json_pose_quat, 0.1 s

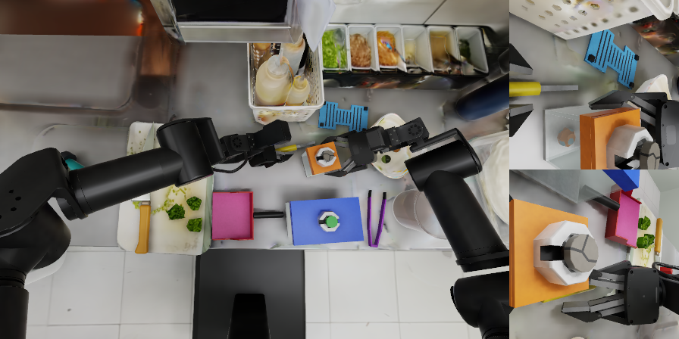R 412 -202 48, -19 80 -57, 97 23 0, 64. L 447 -98 32, 17 -73 -66, -97 -24 1, 30. Camera 293 -6 707, 14 -1 -99, 0 -100 1
{"right": {"position": [0.412, -0.202, 0.048], "rotation": [0.362, -0.550, -0.695, -0.287], "gripper": 0.064}, "left": {"position": [0.447, -0.098, 0.032], "rotation": [0.258, 0.716, -0.562, 0.324], "gripper": 0.030}}

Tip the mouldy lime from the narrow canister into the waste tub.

{"right": {"rotation": [0.362, -0.550, -0.696, -0.287], "gripper": 0.054}, "left": {"position": [0.447, -0.089, 0.039], "rotation": [0.256, 0.717, -0.562, 0.324], "gripper": 0.032}}
